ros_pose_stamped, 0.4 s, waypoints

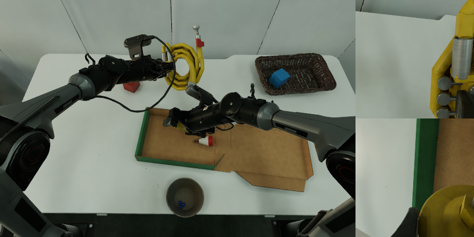R 305 11 148, 18 62 -77, -4 -77 -63, 83. L 470 49 230, 58 -56 -59, -28 -81 51, 14. Camera -1 17 750, 49 -1 -87, -2 -100 0
right_pose: {position: {x: 0.3045, y: 0.0110, z: 0.1478}, orientation: {x: -0.939, y: 0.048, z: -0.080, w: 0.332}}
right_gripper: {position: 0.0827}
left_pose: {position: {x: 0.4697, y: 0.0488, z: 0.2305}, orientation: {x: 0.890, y: -0.042, z: 0.340, w: 0.301}}
left_gripper: {position: 0.0139}

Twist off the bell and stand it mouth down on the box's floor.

right_pose: {position: {x: 0.3080, y: 0.0134, z: 0.1343}, orientation: {x: -0.946, y: -0.066, z: -0.174, w: 0.265}}
right_gripper: {position: 0.0726}
left_pose: {position: {x: 0.4696, y: 0.0488, z: 0.2304}, orientation: {x: 0.889, y: -0.041, z: 0.340, w: 0.302}}
left_gripper: {position: 0.0000}
